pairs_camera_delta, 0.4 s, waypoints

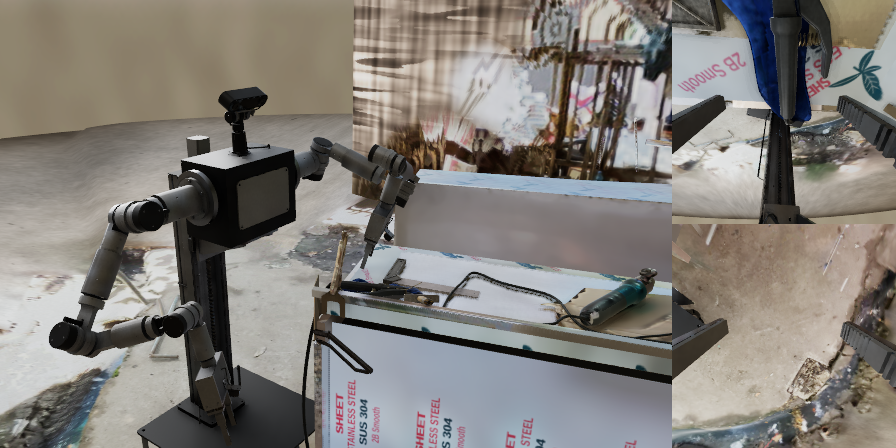R -257 501 1439, 27 95 15, 6 14 -99, 92. L 94 103 1777, -27 88 39, -28 31 -91, 92. Base. Camera 819, 0 -94 -34

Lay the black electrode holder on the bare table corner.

R: position x=+0 y=+0 z=+0 | L: position x=-8 y=+10 z=+1 rotation rx=+1.3 ry=-1.6 rz=+0.7 | base forward=+0 left=+0 turn_left=+0.0
